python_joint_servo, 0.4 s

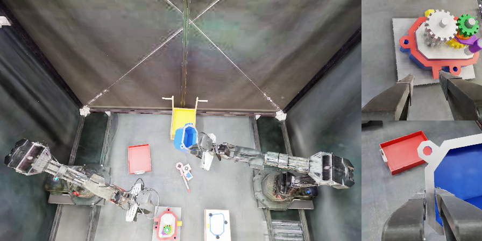R joints -16 -14 34 9 10 -13, 121 -28 246, 22 84 -49, 97 -23 3, 8. L joints -19 -19 56 17 9 -36, -113 136 128, -22 -67 -71, -97 8 22, 24. Camera -167 16 1135, 44 0 -90, 2 -100 1
right.servo_j([-0.280, -0.250, 0.589, 0.158, 0.174, -0.219])
right.gripper.move(0.008)
left.servo_j([-0.340, -0.323, 0.973, 0.289, 0.165, -0.632])
left.gripper.move(0.024)

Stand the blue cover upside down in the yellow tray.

right.servo_j([-0.512, 0.172, -0.159, 0.159, 1.085, -0.368])
right.gripper.move(0.000)
left.servo_j([-0.545, 0.027, 0.648, 0.381, 0.627, -0.818])
left.gripper.move(0.023)
